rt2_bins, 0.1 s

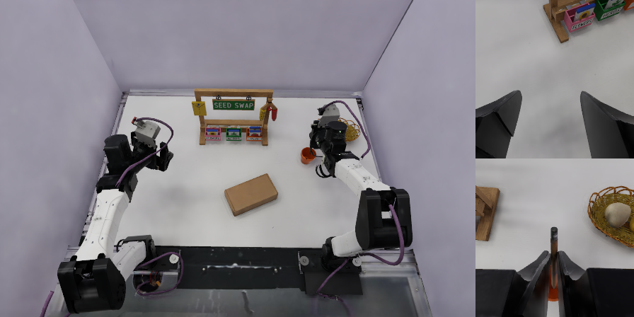R 432 -275 151, 89 7 -45, 7 -100 -1, 6. L 320 268 200, 82 -37 -43, -41 -91 0, 71. Camera -149 10 974, 50 0 -87, 1 -100 1

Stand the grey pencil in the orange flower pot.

0 128 128 122 128 127 128 255 128 128 128 128 128 128 52
